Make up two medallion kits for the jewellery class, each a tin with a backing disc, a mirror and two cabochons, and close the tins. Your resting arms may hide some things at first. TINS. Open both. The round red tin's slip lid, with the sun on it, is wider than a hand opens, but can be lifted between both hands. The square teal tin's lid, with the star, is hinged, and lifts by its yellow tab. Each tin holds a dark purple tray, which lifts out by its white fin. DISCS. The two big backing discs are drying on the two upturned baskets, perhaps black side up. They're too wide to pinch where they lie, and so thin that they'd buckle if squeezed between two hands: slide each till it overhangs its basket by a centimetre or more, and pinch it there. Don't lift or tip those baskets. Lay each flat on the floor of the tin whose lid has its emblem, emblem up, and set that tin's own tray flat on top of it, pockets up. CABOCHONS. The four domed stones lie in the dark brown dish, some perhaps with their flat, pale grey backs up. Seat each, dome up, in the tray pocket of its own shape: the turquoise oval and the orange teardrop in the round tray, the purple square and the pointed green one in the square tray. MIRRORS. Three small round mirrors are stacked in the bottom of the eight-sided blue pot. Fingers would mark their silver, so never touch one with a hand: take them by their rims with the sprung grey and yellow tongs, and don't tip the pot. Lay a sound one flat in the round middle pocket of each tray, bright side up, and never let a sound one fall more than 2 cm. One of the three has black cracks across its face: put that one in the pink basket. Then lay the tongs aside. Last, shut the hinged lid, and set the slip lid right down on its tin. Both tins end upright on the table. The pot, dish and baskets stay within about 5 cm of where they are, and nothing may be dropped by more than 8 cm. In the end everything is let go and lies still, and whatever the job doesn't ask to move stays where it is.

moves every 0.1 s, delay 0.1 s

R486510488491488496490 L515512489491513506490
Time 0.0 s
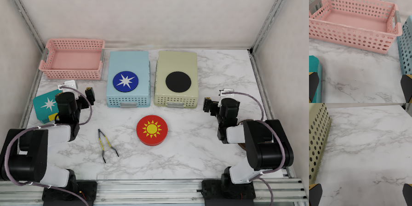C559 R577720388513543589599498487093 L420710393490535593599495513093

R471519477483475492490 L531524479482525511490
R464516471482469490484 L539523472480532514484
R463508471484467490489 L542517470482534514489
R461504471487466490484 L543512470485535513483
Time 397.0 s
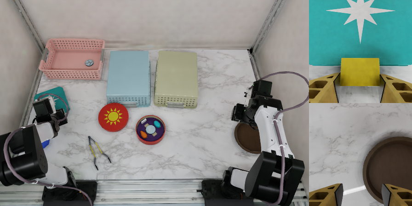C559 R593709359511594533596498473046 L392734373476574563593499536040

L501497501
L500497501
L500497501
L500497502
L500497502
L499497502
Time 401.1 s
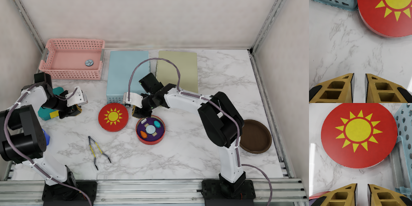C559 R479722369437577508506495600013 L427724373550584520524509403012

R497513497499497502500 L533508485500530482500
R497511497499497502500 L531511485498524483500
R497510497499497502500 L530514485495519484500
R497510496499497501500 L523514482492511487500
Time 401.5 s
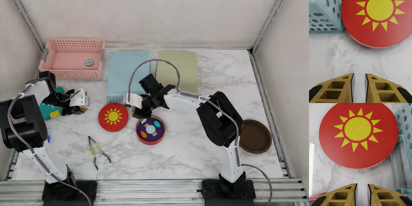C559 R478724369437577508506494600013 L433726374561578511498515401012

R498511496498497501500 L517514482490505489500
R498510496 L512510481489502491500
R499506497 L511509481489501492500
L511509482489500492500
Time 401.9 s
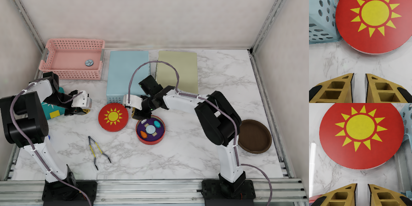C559 R478726368437577506504496600013 L435727374564576508492517402012

R499498500 L511508482489500492500
L511508482489500492500
L511508482489500492500
L509508482489500493500
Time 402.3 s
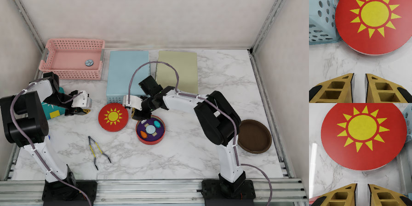C559 R478726368436577505503496600013 L436728373565575507492516402012

L507505484491500495500
L505503488494500497500
L503502492496500498500
L501502495
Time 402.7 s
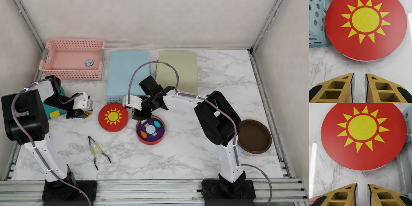C559 R478726368436577505503496600013 L438729370569572502493509401012

L500501498
hold
hold
hold
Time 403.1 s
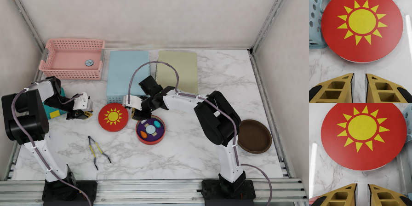C559 R478726368436577505503496600013 L438729369570572500493507400012

R497504501 L502508501499500501500
R495509502499500499500 L505515501497499500500
R495513502 L505520502495499500500
R495515502498500498500 L503521505495499500500
R493510503 L501517509
R491505504 L500513512500499501500
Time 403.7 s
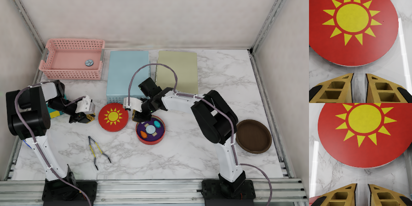C559 R478731367438578503503499600013 L440735366571570493492498400012

R491505503 L500508514
R492505503 L501506514503500502500
R493505502 L500502516504500502500
R495504501 L499500516505499502500
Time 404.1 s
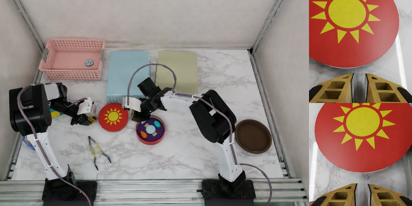C559 R477731368437577503503498600013 L441738365572569490491494401012

R495504501 L497499517505499502500
R496504501 L497499516505499502500
R496504501 L497499516505499502500
R497503501 L497498516505499502500
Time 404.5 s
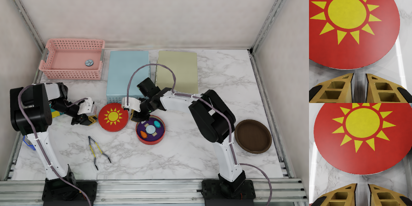C559 R476732368436577503502498600013 L441738365572569489491494401012

R499502501 L497499514505499502500
L498500509503499502500
L499501505
L499501502
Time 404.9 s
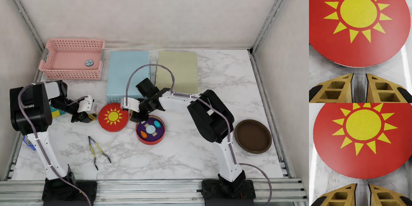C559 R475732368437577503502498600013 L441738369571570493492498400012

hold
hold
hold
hold
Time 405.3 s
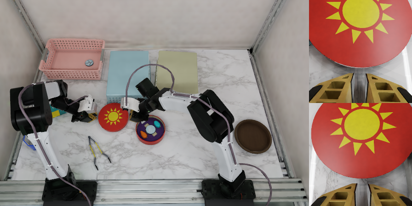C559 R475732369437578504503498600013 L441738369571570493492498400012

hold
R497501499498500498500 L503499500500500500500
R493502498496501497500 L507499500500499499500
R490500498497500498500 L508498500
R490496496499499500500 L508498498
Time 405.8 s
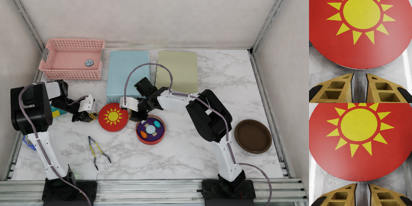C559 R474733369439579503504499600013 L441738369571570493493498400012

R487490496501498505500 L510495496499500496500
R483485497502496508500 L513493494499501494500
R480481497503495510500 L515491492499501493500
R476477497504494513500 L517490491498501491500
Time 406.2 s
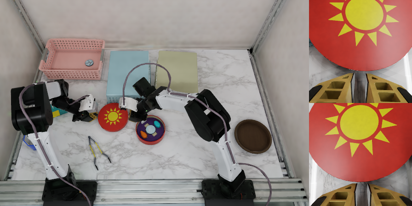C559 R474734369440580503504500600013 L441738370570571494493498400012

R474473496504494514500 L518487490497501490500
R473469495504493514500 L519484489496502490500
R474468494503493514500 L519482487495502490500
R475468493502494513500 L519480485494501490500
R478457488500494512500 L519466480492501490500
R480446485499494511500 L520453476490501489500
R477432486501493513500 L518442481494501490500
R473419489504493516500 L516436490499500491500
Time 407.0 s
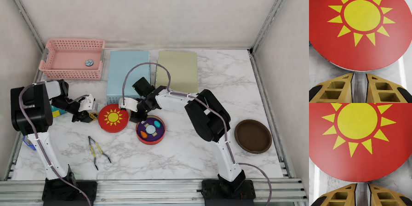C559 R475733368443582500504503600013 L442735367571570490493493400012

R482422485506494518500 L524449487501499492500
R492431479506494519500 L534465478500498492500
R503446470505494517500 L544477465497498491500
R508458465503494516500 L548484461496499490500
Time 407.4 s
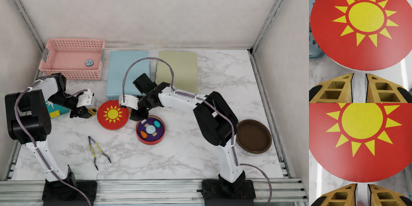C559 R477723364442581501504502600013 L445725366570571493494496400012

R507463467504494517500 L547484465497498490500
R505463470505494518500 L545483470499497490500
R505462472505494519500 L544483472500497490500
R505462473505495519500 L544483473501497490500
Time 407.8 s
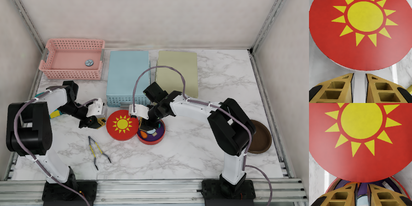C559 R488723352444583498504505600013 L456725354570571489494491401012

R506463473505495519500 L544483474502497489500
R506464473505495519500 L544482475502497489500
R506465474505495519500 L544481477503497488500
R507467474505495519500 L544481478503497488500
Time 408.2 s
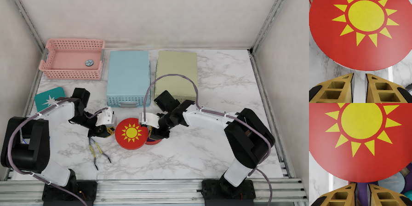C559 R499722342444583497504506600013 L466724344569571489495490401012

R507469473504494519500 L545482477503498488500
R507470472504494518500 L545482477503498489500
R506470472504493519500 L544482475504500490500
R506470471504492519500 L543482475505502489500
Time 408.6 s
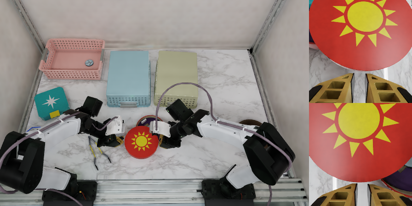C559 R509722333444583497506507600013 L476724334570570488495488401012

R500472484504491519500 L537482487506504489500
R495475495504490519500 L531483501507506488500
R488480515504492517500 L524485521507504488500
R486483525503494516500 L521487534507504488500
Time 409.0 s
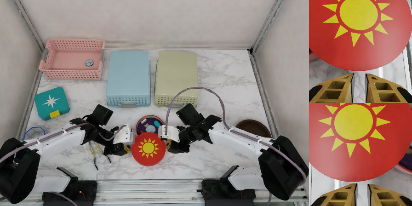C559 R515720329441581497506508600013 L483725326569571485493485401012

R484484522503494514500 L519483532507503488500
R481479516505493515500 L518477525510504487500
R480476507507492515500 L516476515510505487500
R480476503506493514500 L515478510509505487500
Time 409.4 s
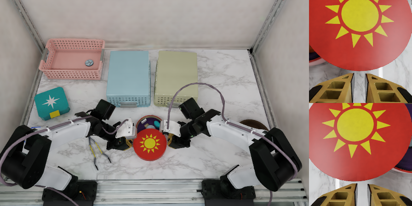C559 R516722334441581496507510599013 L484727332569571484495483402012

R481477503506493514500 L515478510509505488500
R481477503505493514500 L515479510509505488500
R481477503505494514500 L515479509509505488500
R481477504504495514500 L515480508508504488500
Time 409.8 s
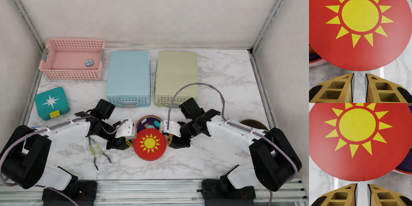C559 R516722334440580495504509599013 L484727333569571485494485401012

R482478504504496513500 L515480507507504488500
R482478504504496513500 L515480507507504489500
R481478504504496513500 L515480506506504489500
R482478504504496513500 L515480506506504489500
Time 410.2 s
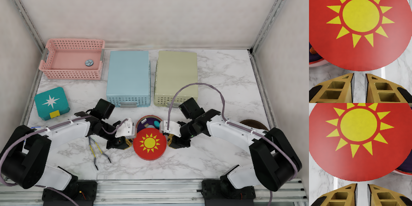C559 R516722334440580495504509600013 L484726333569571485494486401012

R482478504504496513500 L515480506506504489500
R480477512504495513500 L513481514506505489500
R478476521504495513500 L511481522507506489500
R476477528504495513500 L509483528506506489500
R476480528502495512500 L509486525503506490500
R483486526501496508500 L502493524501504493500
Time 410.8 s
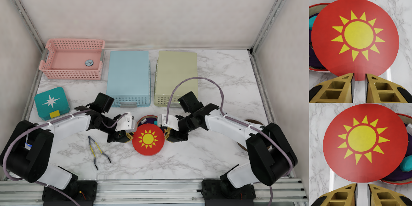C559 R512717341435576497501505600013 L486722341573567487490492401012

R493497522499498503500 L494503524
R498503519 L491508521
R500505515 L492510516498500502500
R502508510498499500500 L492514508497500503500
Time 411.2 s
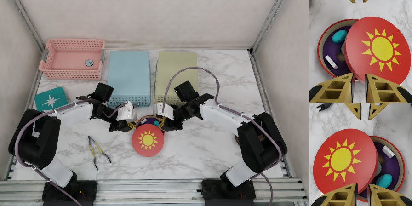C559 R507714351431572498499502600013 L487720351577563489488498401012

R504510506 L492517503496500503500
R505513503 L493519501496499503500
R504512503 L493519502497499502500
R503512501 L494519499497499502500
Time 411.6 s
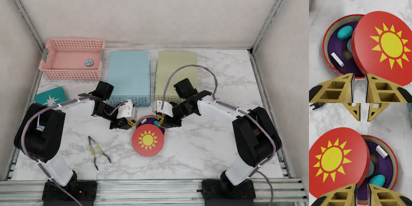C559 R507716354431573498499502600013 L487723354577563488487497401012

R504512499 L494520498497499502500
R504510497 L494516497498499502500
R505509496 L493514496497499502500
R506509494497500499500 L493512494497499502500
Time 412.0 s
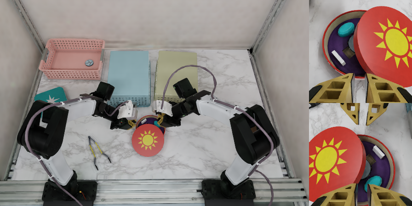C559 R506717355431572499498500600013 L487726355577563488487497401012

R506510493496500499500 L493512493496499503500
R507510493496500498500 L493512493496499503500
R507510492496500498500 L493512493496499503500
R507510492496500498500 L493512493496499503500
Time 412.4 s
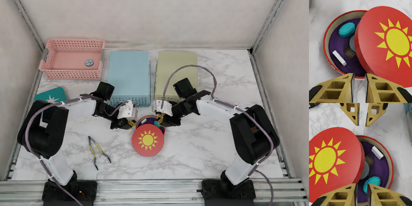C559 R506717356431572499498500600013 L487726355577563488487497401012

R506509492496500498500 L494510494497499502500
R504506493497500499500 L496506495
R502503495 L497503498
R501502496
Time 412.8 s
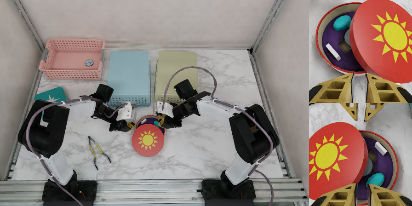C559 R507719354431573498498502600013 L486728353576564487488494401012

R501500498
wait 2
R510491501506501501500 L489493500506499501500
R520482503513501503500 L478486501512498501500
R518479502524503507500 L480482502524496501500
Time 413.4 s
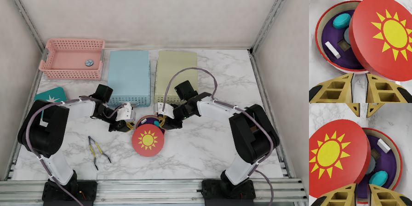C559 R509720353432573497499503600013 L484729353576564488488495401012

R508475504535504510500 L490477506535494500500
R502483500538505510500 L498483501538494501500
R500487500538506509500 L501487499537493501500
R502496489530506507500 L502492486529495500500
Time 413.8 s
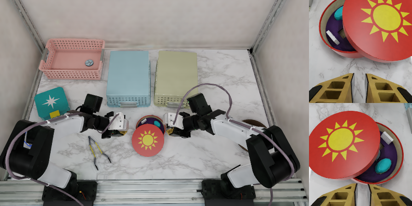C559 R516720346427567513501481598013 L478728348574567507492519402012

R505503478524505505500 L503495475523497498500
R502497490517505505500 L504491486517498497500
R498489507513505504500 L505488501512497497500
R494481522511507505500 L506484515509496497500
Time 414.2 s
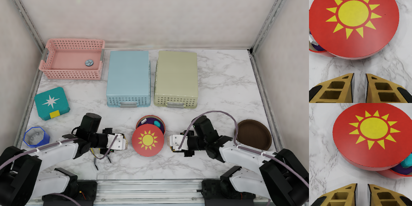C559 R519726333426563521499467594013 L477731337573566517491535407012

R494481521510506504500 L506485514508497497500
R495483519509506504500 L505486511506497497500
R495484517508505504500 L505486510506498497500
R495485515507504503500 L505488509505498497500
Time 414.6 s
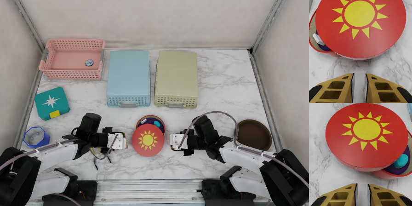C559 R519725335425561526502463593013 L477730339573565521493538408012

R496488510505503503500 L504491507504499498500
R497491507503501502500 L502494505
R497493504 L501496503
R498496502 L501497502
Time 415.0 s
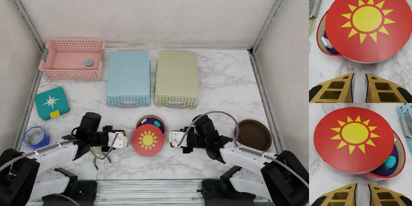C559 R518723338425559531506459591013 L478728341574563524494541409012

R498497502 L501497502
L501498501
L501498501
L501498501
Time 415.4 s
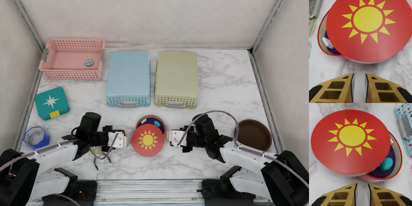C559 R518722339425558531506458591013 L478728341574563524495541409012

R500502499 L501498501
R500502499
R500502499
hold
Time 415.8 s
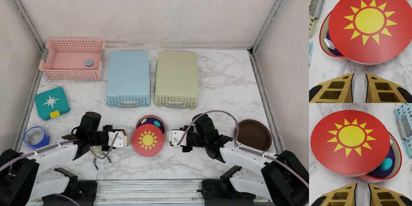C559 R518722339425558531506458591013 L479727341574562524495542409012

hold
hold
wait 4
R498505498497500499500 L502507499495499501500
R495511498493501498500 L504513498490499501500
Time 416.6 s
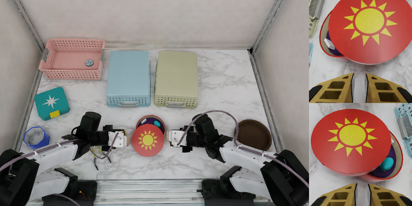C559 R518722339425558531506459591013 L479727341574562524495542409012

R496515498491501497500 L504518498488499502500
R497515498492501497500 L501522498488499503500
R498511499494501497500 L501518497491500503500
R497509499495500498500 L502515497493501502500
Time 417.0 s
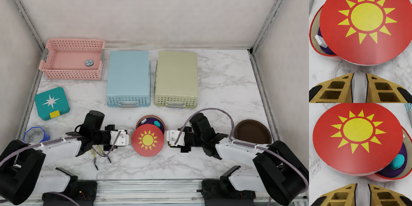C559 R517727338427563526504466594013 L480731341573566519494534406012

R496507499496500498500 L503511497494501502500
R496506498497500499500 L503511497495501502500
R497504498 L502509498496501501500
R499502499 L500509497496500501500
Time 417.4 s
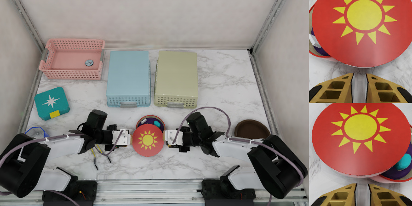C559 R516729339428565524503469595013 L481733341572568516493530405012

L499507498496500501500
L499506498497500501500
L499506498
L498508496497500501500
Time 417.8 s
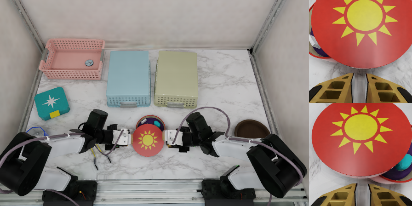C559 R516729339428565524503469595013 L481733341572568516493530405012

L498507496497500501500
L499504497
L499503497
L499502498
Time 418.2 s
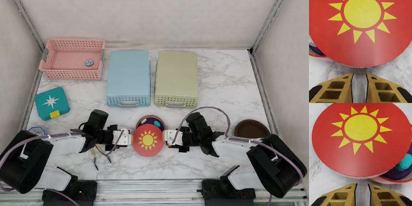C559 R515729338428565524503470595013 L481734341571569515492528404012

L499502498
L499502498
L499501498
L499501498
L500501498
L500501498
L500501498
L499501498
L500501498
L500501498
L500501498
L499501498
L499501498
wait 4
R497500501502500499500 L504499501502500500500
R493500502504501499500 L507498503505499500500
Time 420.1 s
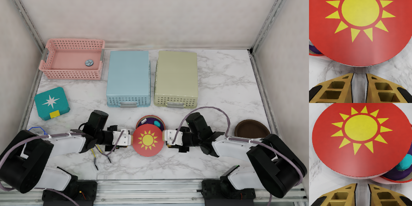C559 R515729338428565523503470595013 L481735340571569514493527404012

R492499502503500500500 L509497502505500499500
R493497502 L508496504505500499500
R492491502502499504500 L509491507505501497500
R489487502503497506500 L511487507506502495500
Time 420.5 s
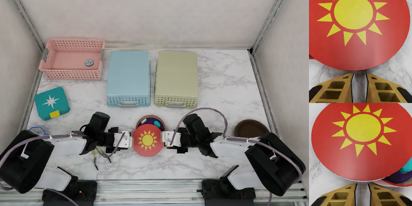C559 R514730338430567525503468595013 L481736339571569513492527404012

R487483501503495508500 L513485506506504494500
R485480501504494509500 L514482506507505492500
R484475499503494510500 L515478504506505492500
R484470498503493510500 L515473502506506491500
R485471496499493510500 L514474499501506492500
R486472494494493509500 L513475497496506493500
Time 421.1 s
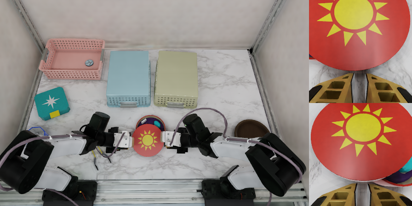C559 R514729338430567525503468595013 L482735338571569513492527404012

R487473493489493508500 L512475497491505494500
R489474491486494508500 L513472500490505494500
R490474491484494508500 L513469502489504493500
R490475491483495508500 L513470501487504492500
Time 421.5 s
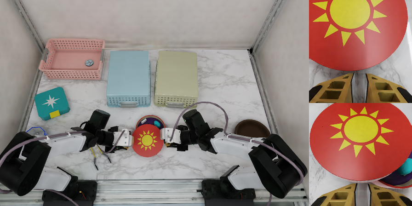C559 R514726338429568518502476597013 L481734336570571505491516402012

R489474493483495509500 L513471502487504492500
R488475494484495509500 L514472504488504492500
R487476496487495509500 L515472507492504491500
R486475499490495509500 L516472510495504491500
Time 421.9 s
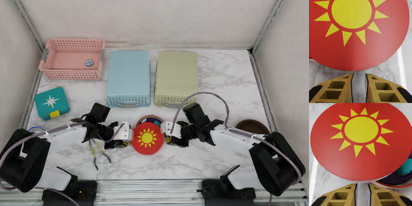C559 R514723339429570510503489599013 L481730337570571497492503400012

R487477498493495510500 L516474508498504490500
R487480496495495510500 L517476507500505490500
R487482494496495510500 L517477504501505490500
R487482495497495509500 L517478505502505490500
